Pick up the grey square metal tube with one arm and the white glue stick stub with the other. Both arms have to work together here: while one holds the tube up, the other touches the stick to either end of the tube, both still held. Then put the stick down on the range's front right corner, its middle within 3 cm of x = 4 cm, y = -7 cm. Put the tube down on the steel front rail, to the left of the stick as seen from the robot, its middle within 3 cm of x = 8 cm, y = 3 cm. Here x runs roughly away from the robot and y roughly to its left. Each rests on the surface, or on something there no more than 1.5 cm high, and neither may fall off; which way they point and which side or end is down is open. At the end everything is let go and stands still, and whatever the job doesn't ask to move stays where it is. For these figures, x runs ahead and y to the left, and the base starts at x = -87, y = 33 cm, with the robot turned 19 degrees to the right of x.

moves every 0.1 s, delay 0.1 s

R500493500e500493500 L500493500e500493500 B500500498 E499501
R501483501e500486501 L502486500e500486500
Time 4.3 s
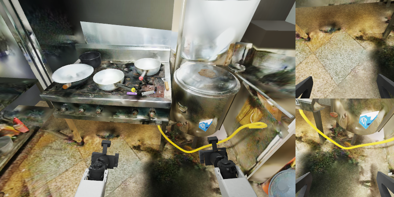C539 R582684363505562579599487504089e579653212 L442690361494565575599513497090e449653211 E500540

R501476501e500480501 L502480499e500480499
R500475501e500477501 L501477500e500477500
R500475501e500476501 L501476500e500477500
R500474501e500476501 L501476500e500476500
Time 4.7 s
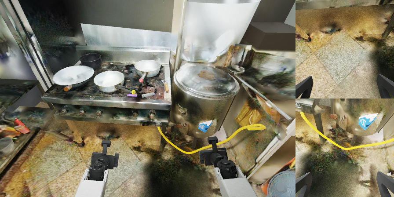C539 R582687363506562578599487503089e576656212 L441692362495566575599513496090e447656213 E500540

R500474501e500477501 L501476500e500477499
R500474501e500477500 L501476500e500477500
R500475500e500477500 L501476500e500477499
R500476500e500476500 L501476500e500476499
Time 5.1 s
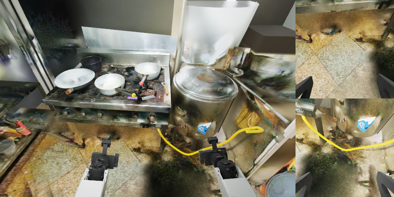C539 R588687364505562579599487504089e584656213 L448692363494566575599513496090e454656213 E500540

R500476500e500476500 L501476500e500476499
R500476500e500476500 L501476500e500476500
R501476500e500477500 L501477500e500477499
R500476500e500477500 L501477499e500477499
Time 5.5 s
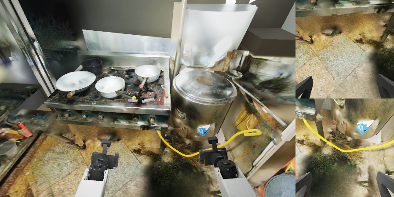C540 R582687361505562579599487504089e578656210 L442692360494566575599513496090e448656210 E500540

R500482500e500482500 L501482500e500482499
R500488500e500488500 L500489500e500488500
R500495500e500494500 L500495499e500494499
R500497500e500495500 L500497499e500495499
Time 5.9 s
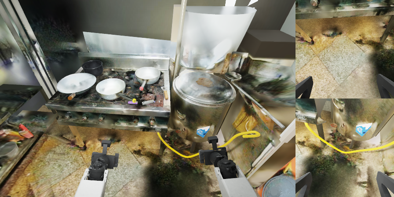C539 R584686364505561579599487504089e581656212 L444693361494566575599513497090e451656211 E500540

R501498500e500496500 L501497499e500496499
R501498500e500496500 L500498499e500496499
R500498500
R500498500
hold
R500498500 L500498500
R500498500 L500498500
R500498500 L500498500
L500498500
R500498500 L500498500
R500498500 L500498500
R500498500
R500498500 L500498500
R500498500 L500498500
R500498500 L500498500
R500498500 L500498500
R500498500 L500498500
R500498500 L500498500
R500498500 L500498500
R500498500 L500498500
R500498500 L500498500
R500498500 L500498500
R500498500 L500498500
R500498500 L500498500
R500498500 L500498500
R500498500 L500498500
R500498500 L500498500
R496496503499492498460 L505494502500505501460
R492494506498485495460 L510490505499509501460
R495491508498481493460 L511487506499512502462
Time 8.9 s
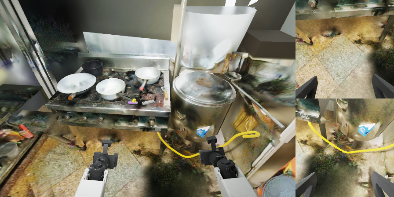C539 R580687364499562578598487512066e584656213 L446692361497566575599512493066e449656211 E500540

R503489510499482492470 L508484508499511503483
R501490510499482492486 L509484508500511503500
R498491509498482492500 L510485508500511503500
R496491509498481492500 L511486508499512503500
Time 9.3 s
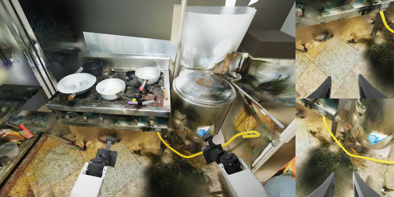C539 R578684366485565574590479537024e602652219 L450688363507567574596515477038e440654214 E500540

R497490510499481492500 L510485508499512503500
R499490510499482492500 L508484509500511503500
R501489511499483493500 L508484508500511503500
R498489511499482493500 L510485507499512502500
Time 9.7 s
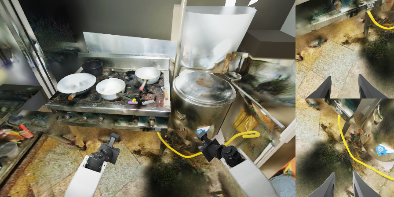C539 R573683368471569566575473561024e616646228 L456684365517569570591517462038e430652219 E500540

R497489511499482493500 L510485508499512502500
R498489512499482493500 L507484510500511503500
R498488512499482493500 L508485509500511503500
R498488512499482493500 L510486508500511503500
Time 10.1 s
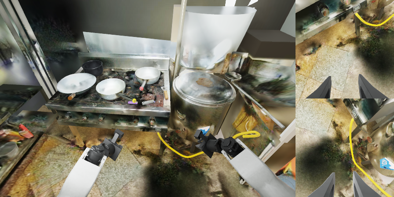C539 R569682371460574555554470579024e625639238 L461679367527571565583518447038e422648226 E500540

R497488512499482493500 L509486508500511503500
R497488513499482493500 L509485509500511502500
R496488513499482494500 L508485510500511502500
R496487513499482494500 L508485510500511503500
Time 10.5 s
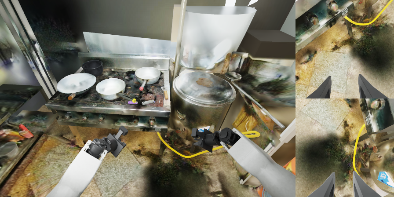C539 R566680372455578542531469590024e629633248 L466676368534572560574519435038e416644232 E500540

R496488512499482493500 L509486509500512503500
R495488512499482493500 L509485509500512502500
R494488512499482494500 L508485510500511502500
R494488513499482495500 L508485510500511503500
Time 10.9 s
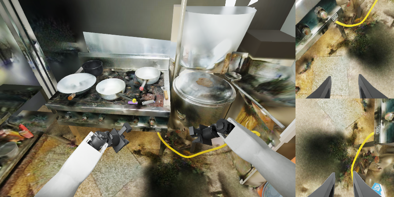C539 R563678375452584526500471596024e629626261 L471672371543574552560519422038e411639241 E500540

R491488512499482495500 L510485510500511503500
R490489511499482494500 L509484510500511502500
R490489511499482494500 L509484510500511502500
R491489511499482495500 L509485510500511502500
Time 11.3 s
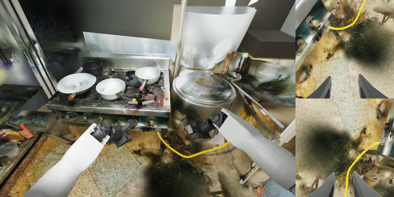C539 R560676378455588511473475593024e625622271 L476668373548576543546520413038e408634249 E500540

R491488511499482495500 L510485510500511502500
R491489511499482494500 L510485509500511502500
R490489511499482494500 L509485509500511503500
R489489511498481494500 L509485509500511503500
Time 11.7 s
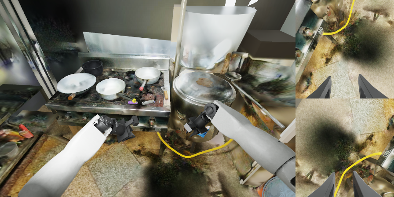C539 R558674381461592497448480583024e618617281 L481664375553578534531519407038e408630258 E500540

R489489511498481494500 L510484510500511502500
R489489511499482495500 L511484510500511502500
R488489510499482495500 L512485510499512502500
R490491509498482494500e481477525 L515485509499512501500
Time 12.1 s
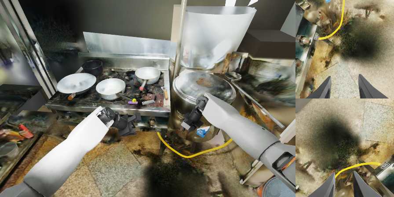C539 R554672383470594485426487566024e609612291 L484660377554581524515518403038e409625266 E500540

R491491509498484495500e483475524 L514485509500510501500
R494488510500489497500 L510488507501507501500
R497487510501492497500 L508491505500506501500
R498493505499492497500 L507493503499505501500
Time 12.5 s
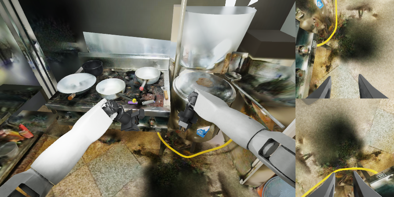C539 R550670386480596478414493550024e603606298 L488656379555582516503518402038e411621273 E500540

R498496504498491497500e493480513 L508494504500505501500
R495497503499491497500e494478514 L509492504500506500500
R495490507501492497500 L508493504500506500500
R496485510501494499500 L507493504500505500500
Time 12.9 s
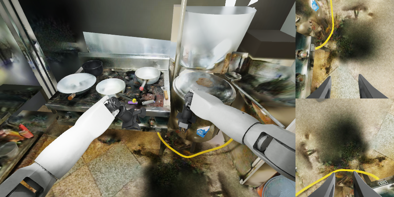C539 R550672385489596474408500539024e600602302 L490655380555582512496517402038e413620276 E500540

R498492505500497499500 L505494502
R499497502e500490504 L503496501
Re502492503 L502498500
R502497501 L502499500
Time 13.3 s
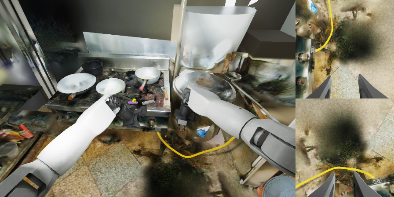C539 R548670387491596473406500534024e598599304 L491654381556582510493517402038e414619278 E500540

R501494503 L502498500
R502495502 L502498500
R502498500 L502498500
L501498500
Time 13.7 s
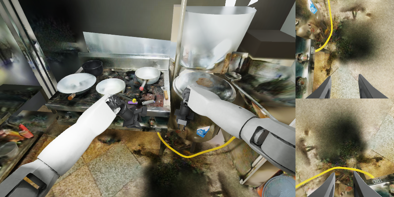C539 R548669387490596474406500535024e598598305 L491654381556582510492517402038e414619278 E500540

L500498500
L500498500
R500498500 L499498501
R500498500
L500498500
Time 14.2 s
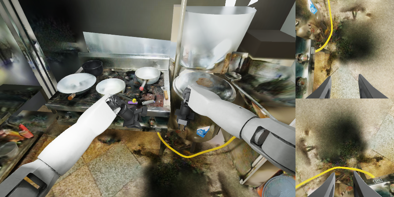C539 R549669388490596474406500535024e598598305 L492654381556582510492517402038e414619278 E500540

L501498500
L500498500
L500498500
L500498500
L500498500
L500498500
L500498500
L500498500
R500498500 L500498500
R500498500 L500498500
L500498500
L500498500
R500498500 L500498500 B504497503
R499498500 L501498500 B508494505
L500498500 B512491507
R499498501 L500498500 B515489508
R499498500 L500498500 B516488509
R499498500 L500498500 B516488509
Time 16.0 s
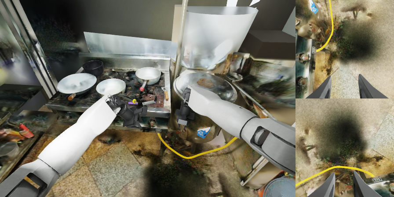C539 R549669388490596474406500535024e598598305 L491654381556582510493517402038e415619278 E500540

R500498500 L500498500 B516488508
R500498500 L500498500 B517488508
R500498500 L500498500 B517488508
R500498500 L500498500 B517488509
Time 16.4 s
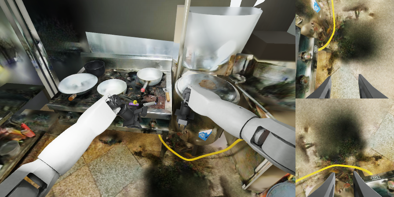C539 R548668386490596474406500535024e597597303 L491652380556582510492517402038e413618277 E500540

B517487509
R500498500 L500498500 B516487509
R500498500 L500498500 B516487508
R500498500 B516488508
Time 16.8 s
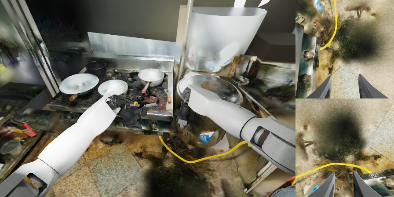C539 R545673386490596474407500536024e594602302 L488658379556582509492517402038e410623277 E500540

R500498500 B516488508
R500498500 B516488508
R500498500 B517488509
R500498500 L500498500 B517488509
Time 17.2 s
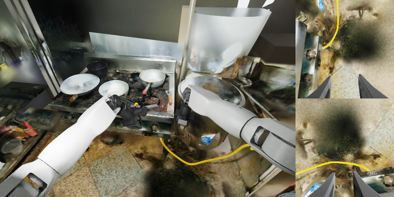C539 R548667388490596474406500535024e597596305 L491652382556582510492517402038e414617279 E500540

R500498500 B517488509
B517488509
L500498500 B516488508
R500498500 B516488508
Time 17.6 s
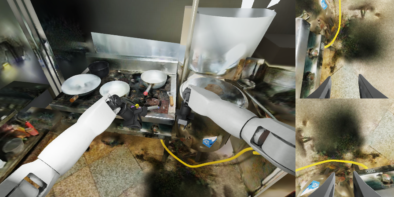C540 R547669387490596474407500536024e596598303 L490654380556582509492517402038e412619278 E500540

B516488508
B516488508
R500498500 B516487508
L500498500 B516487509
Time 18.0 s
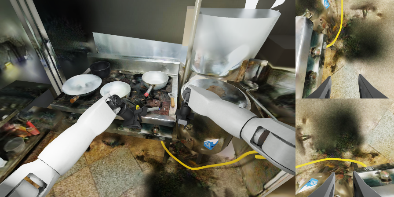C539 R547664389490596474406500535024e596592306 L490648382556582510492517402038e412613280 E500540

B516487509
B517488509
B517488509
B517488508
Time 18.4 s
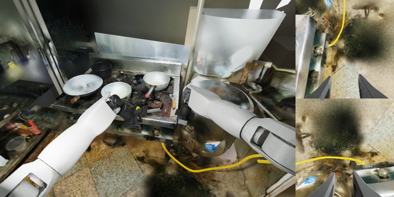C539 R549667386490596474406500535024e598596303 L492651379556582510492517402038e414617277 E500540

B517488508
R500498500 B516488508
R500498500 L499498500 B516488508
R500498500 L500498500 B516488509
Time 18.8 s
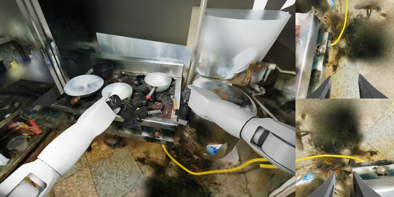C540 R548668384490596474406500535024e597597301 L491653377556582509492517402038e413618275 E500540

L500498500 B516488509
R500498500 B516487509
L500498500 B516487508
L500498500 B516487508
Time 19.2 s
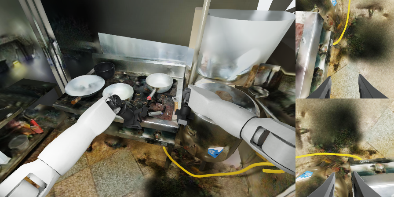C538 R544661388490596474406500535024e593590305 L487646381556582510492517402038e410611278 E500540

R500498500 B517488508
R500498500 B517488509
L500498500 B517488509
R500498500 L499498500 B516488509
